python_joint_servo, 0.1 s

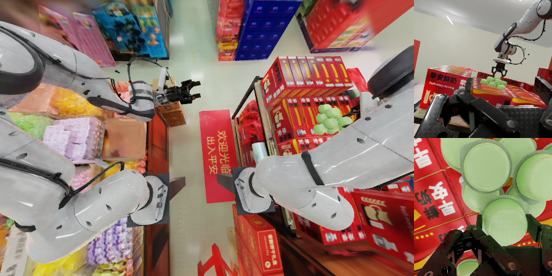R joints -38 40 -30 -100 25 132 28, 286 -869 451, 0 0 -100, 94 -33 -1, 64. L joints 32 46 -34 -126 -82 98 -34, 469 -24 558, 1 -97 25, -96 6 26, 88. Camera 75 2 1094, 25 -7 -97, -8 -100 5
right.servo_j([-0.663, 0.695, -0.526, -1.741, 0.436, 2.310, 0.490])
right.gripper.move(0.064)
left.servo_j([0.556, 0.805, -0.591, -2.196, -1.433, 1.706, -0.589])
left.gripper.move(0.088)

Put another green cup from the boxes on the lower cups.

right.servo_j([-0.671, 0.711, -0.516, -1.735, 0.447, 2.322, 0.481])
right.gripper.move(0.024)
